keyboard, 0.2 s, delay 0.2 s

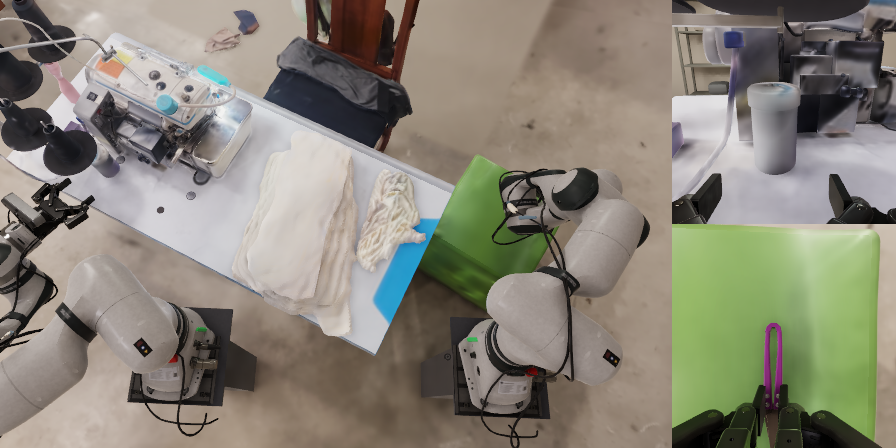R 683 1627 601, 13 97 21, 86 0 -52, 15. L -698 1246 567, 57 19 80, 82 -1 -58, 89. Camera 1289, 0 94 35, 100 0 0

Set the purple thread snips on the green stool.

R> x15
